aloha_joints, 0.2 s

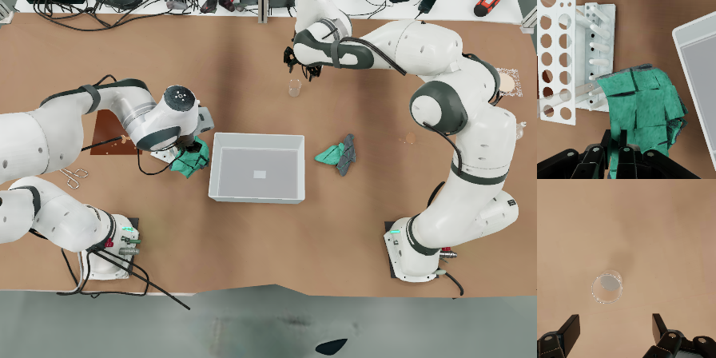R joints 18 37 19 -87 -12 120 67, 581 -135 144, 0 -1 -100, -45 -89 1, 77. L joints -33 -18 -20 -153 6 128 -33, 263 270 172, 8 21 -97, -35 -91 -22, 9. Camera -180 -6 1162, 32 -1 -95, 1 -100 2
[-0.571, -0.322, -0.341, -2.667, 0.111, 2.238, -0.583, 0.10, 0.312, 0.650, 0.340, -1.513, -0.216, 2.098, 1.173, 0.91]

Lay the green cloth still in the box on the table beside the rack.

[-0.539, -0.193, -0.380, -2.674, 0.212, 2.353, -0.671, 0.00, 0.342, 0.765, 0.315, -1.411, -0.240, 2.114, 1.170, 0.92]
